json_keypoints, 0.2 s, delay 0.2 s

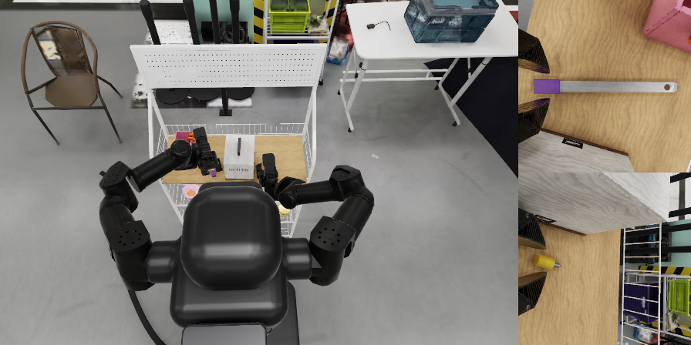R 551 -117 36, 81 6 -58, 7 -100 0, 26. L 514 121 43, 19 -1 -98, 26 -96 7, 29. Camera -196 -49 1268, 50 -3 -87, -3 -100 2
{"right": {"points": [453.7, -123.3, 106.1, 549.6, -93.6, 36.5, 552.8, -139.6, 36.4]}, "left": {"points": [491.1, 122.5, 160.7, 520.6, 97.0, 44.6, 507.6, 144.4, 41.4]}}

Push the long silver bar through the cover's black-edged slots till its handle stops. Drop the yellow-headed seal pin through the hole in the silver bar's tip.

{"right": {"points": [464.5, -123.7, 98.4, 560.4, -93.9, 28.7, 563.5, -140.6, 28.8]}, "left": {"points": [492.4, 121.6, 146.6, 521.5, 96.1, 30.3, 508.4, 144.2, 27.2]}}
